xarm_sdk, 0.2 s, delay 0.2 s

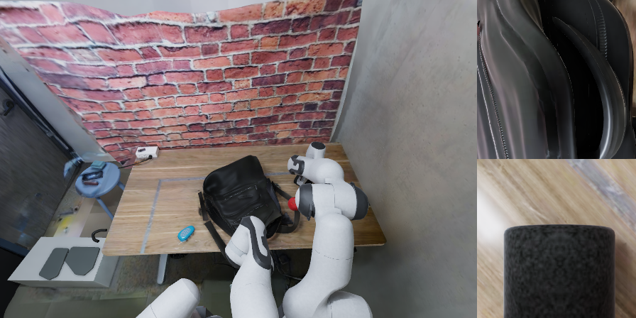R 667 -407 84, 0 0 -100, 73 -68 0, 78. L 320 -52 151, 72 8 -68, -68 -7 -73, 64. Camera -71 -5 1165, 65 0 -76, -4 -100 -3
right.set_servo_cartesian([667.2, -407.2, 84.4, -179.9, 0.0, 47.0])
right.set_gripper_position(850)
left.set_servo_cartesian([320.0, -52.2, 150.9, -133.2, 0.3, -83.9])
left.set_gripper_position(698)

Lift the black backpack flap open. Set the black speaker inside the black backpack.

right.set_servo_cartesian([671.2, -404.9, 74.3, -180.1, 0.0, 46.9])
left.set_servo_cartesian([347.9, -62.9, 124.9, -132.3, 0.2, -84.0])
left.set_gripper_position(733)
